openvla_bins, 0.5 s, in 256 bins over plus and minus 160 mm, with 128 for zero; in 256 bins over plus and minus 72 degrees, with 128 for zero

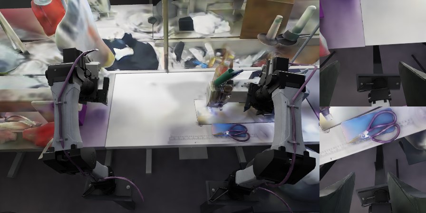R 386 14 754, 11 22 97, 94 28 -17, 48. L -265 -20 745, 5 15 99, 100 4 -6, 87. Camera 889, -2 -57 -82

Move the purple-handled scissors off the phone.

137 149 159 119 138 159 137 128 128 128 128 128 128 255
